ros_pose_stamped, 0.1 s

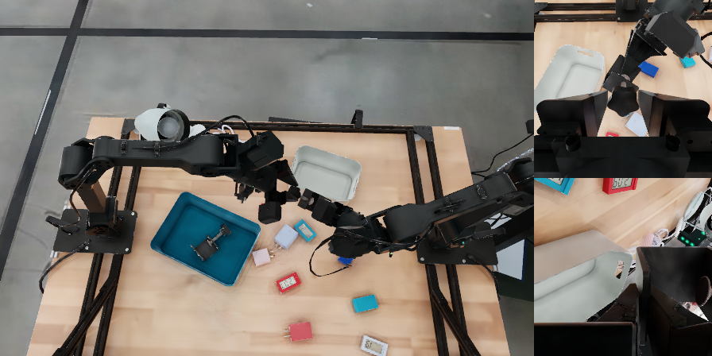R 27 -119 174, 60 55 -59, 1 73 69, 4. L 36 -39 247, -2 -71 -70, -100 2 0, 34. Camera -302 10 1039, 42 2 -91, 3 -100 0
right_pose: {position: {x: 0.0273, y: -0.1187, z: 0.1743}, orientation: {x: 0.120, y: 0.882, z: 0.350, w: 0.291}}
right_gripper: {position: 0.0044}
left_pose: {position: {x: 0.0364, y: -0.0394, z: 0.2468}, orientation: {x: 0.646, y: -0.658, z: 0.270, w: 0.277}}
left_gripper: {position: 0.0343}

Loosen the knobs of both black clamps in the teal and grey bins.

right_gripper: {position: 0.0000}
left_pose: {position: {x: 0.0364, y: -0.0393, z: 0.2469}, orientation: {x: 0.645, y: -0.659, z: 0.271, w: 0.277}}
left_gripper: {position: 0.0220}
